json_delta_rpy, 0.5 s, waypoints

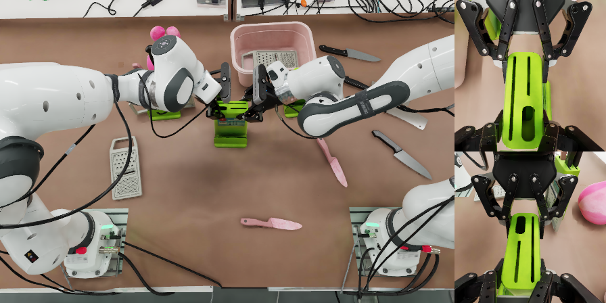R 396 -12 182, 2 70 -71, 100 -3 0, 49. L 398 54 183, -1 -38 -93, -100 3 0, 49. Camera -45 29 1035, 32 1 -95, -1 -100 -1

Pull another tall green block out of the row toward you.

{"right": {"position": {"x": -23.4, "y": -5.7, "z": 1.0}, "rotation": {"roll": 0.5, "pitch": -0.1, "yaw": -0.1}, "grip": 0.10}, "left": {"position": {"x": -25.9, "y": -2.6, "z": 2.0}, "rotation": {"roll": 0.1, "pitch": 0.1, "yaw": 0.0}, "grip": 0.11}}
